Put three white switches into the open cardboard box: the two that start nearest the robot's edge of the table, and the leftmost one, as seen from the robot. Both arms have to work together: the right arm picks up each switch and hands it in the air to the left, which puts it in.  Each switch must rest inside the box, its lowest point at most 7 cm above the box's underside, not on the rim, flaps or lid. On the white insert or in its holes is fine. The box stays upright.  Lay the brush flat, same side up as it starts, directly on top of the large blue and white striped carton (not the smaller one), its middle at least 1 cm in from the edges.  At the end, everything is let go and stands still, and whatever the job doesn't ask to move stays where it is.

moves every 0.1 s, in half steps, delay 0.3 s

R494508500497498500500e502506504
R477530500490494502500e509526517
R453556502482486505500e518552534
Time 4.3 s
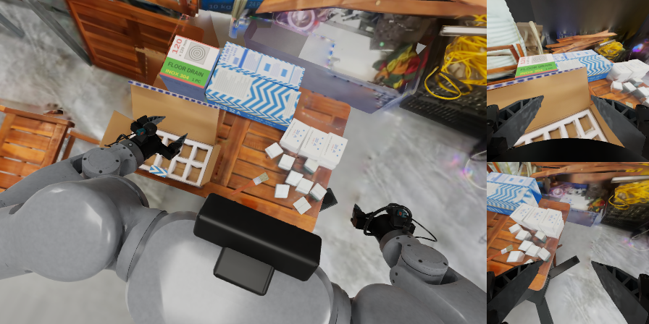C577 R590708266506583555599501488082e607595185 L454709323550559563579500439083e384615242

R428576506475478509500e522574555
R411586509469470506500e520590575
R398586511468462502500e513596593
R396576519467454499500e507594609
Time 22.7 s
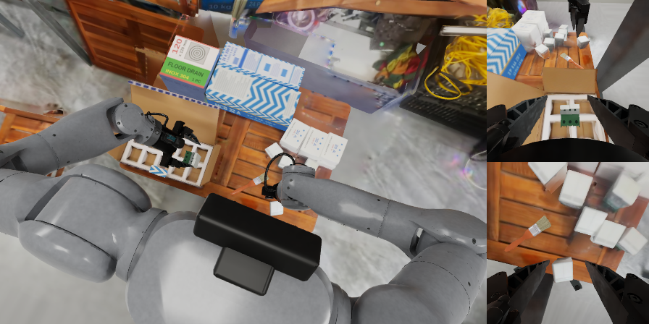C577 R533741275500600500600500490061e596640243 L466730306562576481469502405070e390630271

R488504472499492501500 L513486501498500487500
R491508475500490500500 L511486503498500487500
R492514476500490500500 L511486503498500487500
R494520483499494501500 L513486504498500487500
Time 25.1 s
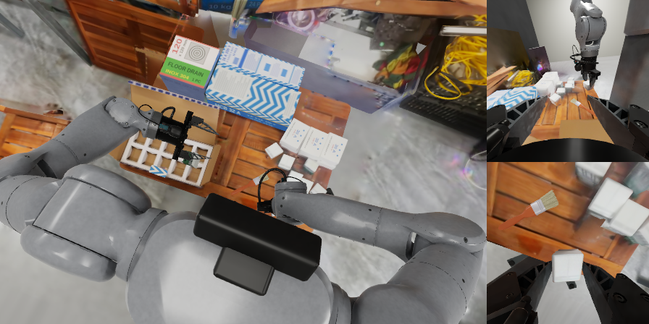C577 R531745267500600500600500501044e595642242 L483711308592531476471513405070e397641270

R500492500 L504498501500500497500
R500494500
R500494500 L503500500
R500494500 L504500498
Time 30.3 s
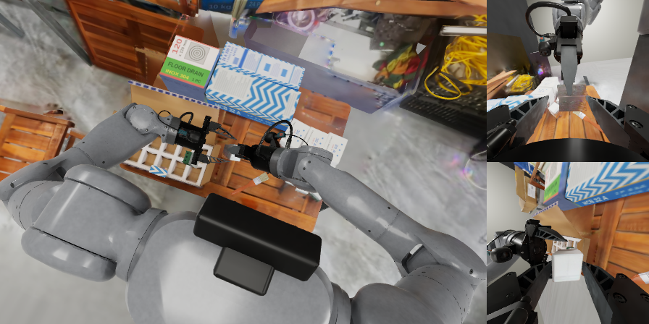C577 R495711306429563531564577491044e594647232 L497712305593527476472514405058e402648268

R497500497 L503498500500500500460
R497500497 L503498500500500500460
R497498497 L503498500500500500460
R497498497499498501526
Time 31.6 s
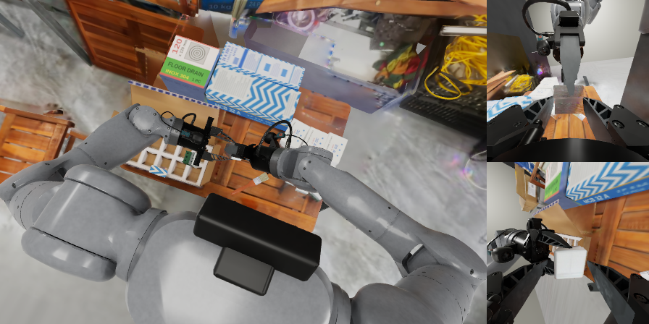C577 R495710305428563530563577491068e595647232 L498712304593527475471514405043e403649268

R523486500 L486484506
R525484499 L480482509
R525484499 L480482506
R525484499 L480484506
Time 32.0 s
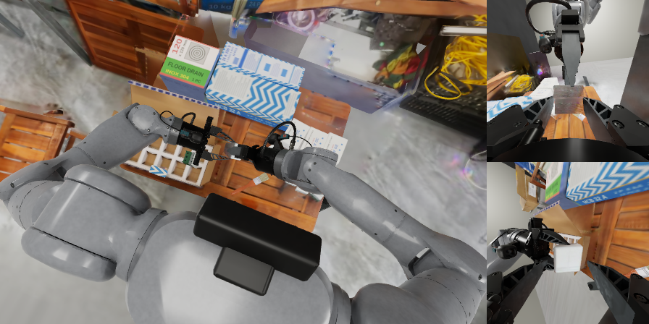C577 R498708303428563530563577491068e597645230 L496710305593527475471514405043e402648268

R527486498 L480484506
R520492502 L487490505
R511498505 L494496500
R506498506
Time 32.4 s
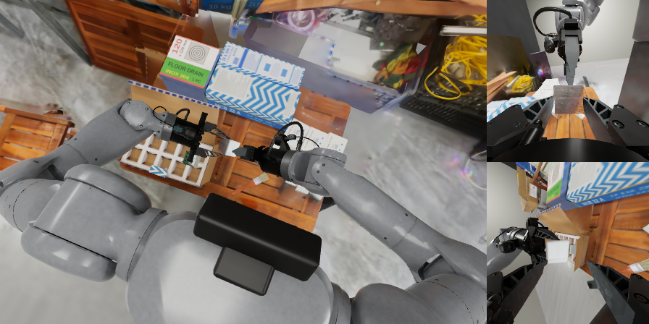C577 R502705302428563530563577491068e599643228 L493707306593527475471514405043e399645268

R504498507
R504498507
R504500507
R504500504
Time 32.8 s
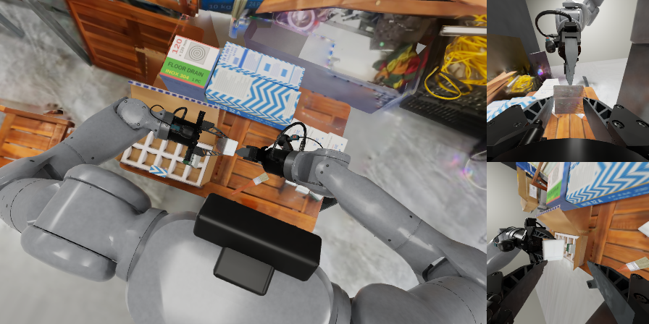C577 R503704302428563530563577491068e600642227 L492706306593527475471514405043e397642269

R504500504
R504500507
R506500506
R506500506
R506500506
R504500507
R504500507 L477522500499498513490e492490500
R504500504 L418570502499496541490e472460503
R504500504 L347612506503494572490e455428509
R504500504 L299616513508496588490e452410515
R504500504 L302588518512500580490e464414521
R503500506 L363548516510504554490e479440519
R502500504 L444516504505502521490e492474509
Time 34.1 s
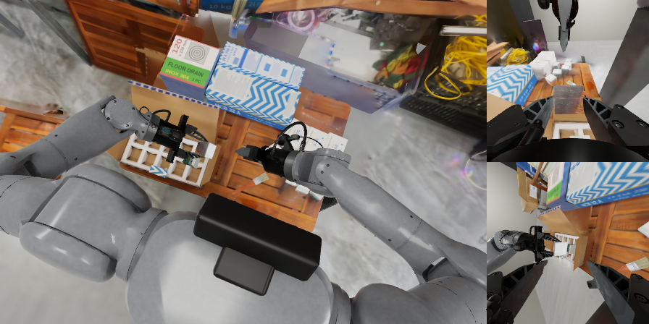C577 R503704302428563530564577491068e600642227 L464726308572566480471502404043e392633270

L489504500
hold
hold
hold
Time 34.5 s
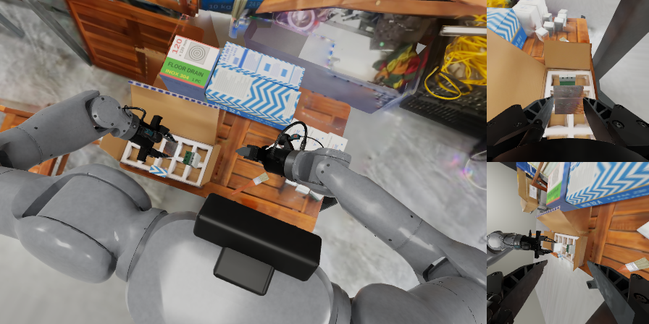C577 R503704302429563530564577491068e600642227 L447732310555582483470500405043e388624272

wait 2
L499512501
L501524501
L503528500
L503526500
L501526501
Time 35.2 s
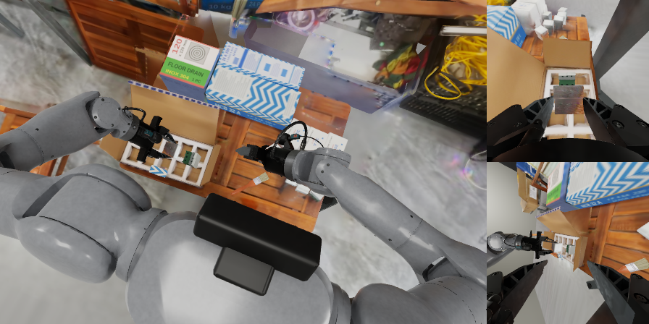C577 R503704302429563531564577491068e600642227 L447734310555582483470500405043e389626272

L501528499
L503528500
L503526500
L503524500
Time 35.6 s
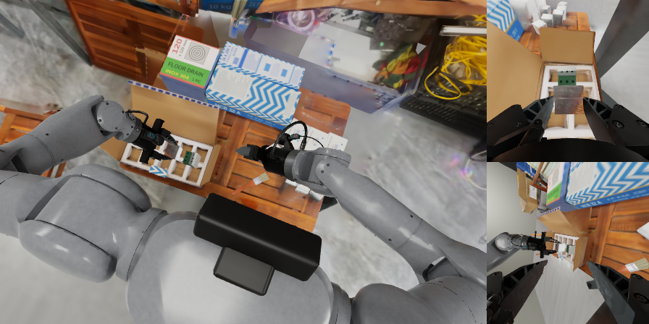C577 R503704302429563531564577491068e600642227 L447739310555582483470500405043e391631271

L501524499
L501516499499500501520
L501508501499500501520
L501502501500500500516
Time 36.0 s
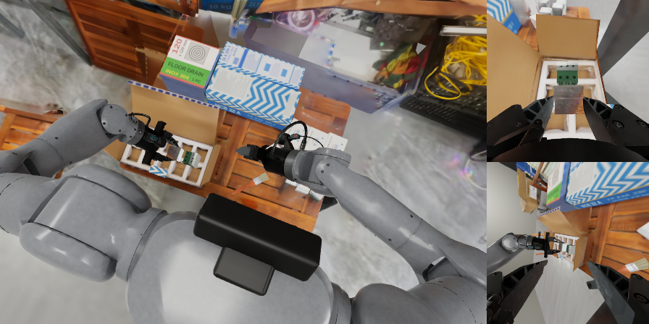C577 R503704302429563531564577491068e600642227 L447745310555582483470500405043e393636270

hold
hold
hold
L500488497
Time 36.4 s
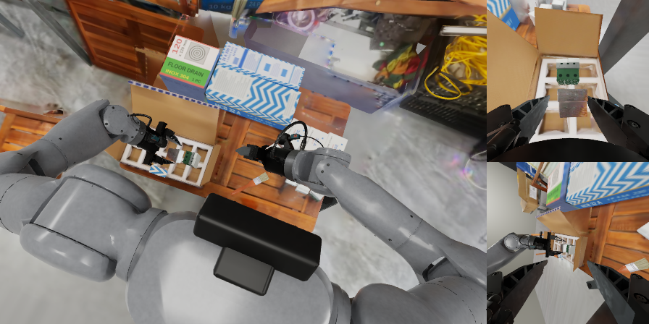C577 R503704302429563531564577491068e600642227 L447746311555582483470500405061e394637270

L499476499
L499470501
L499472501
L500472500
L499470501
